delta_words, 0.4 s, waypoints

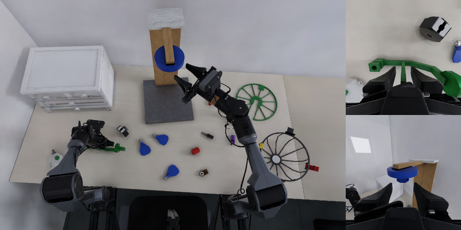R 47 621 405, -76 -1 65, 65 2 76, 54. L -329 1013 251, 0 100 4, 99 1 -15, 37. Camera 1088, 2 93 37, 100 -2 0

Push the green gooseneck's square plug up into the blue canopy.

R tipaway 0 open 1 L left 1 down 16 near 7 tipnear 2 cw 1 close 1
